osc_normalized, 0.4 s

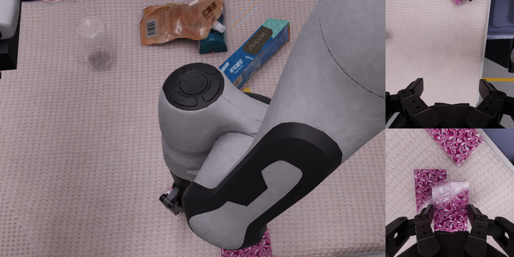R 305 7 41, 0 0 -100, -68 74 0, 53. L 334 255 322, 2 0 -100, -100 1 -2, 85. Camera 5 44 815, 48 -6 -87, -11 -99 0

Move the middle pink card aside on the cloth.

[-0.078, 0.365, -0.075, 0.000, 0.000, 0.000, 0.52, 0.000, 0.000, 0.000, 0.000, 0.000, 0.000, -1.00]
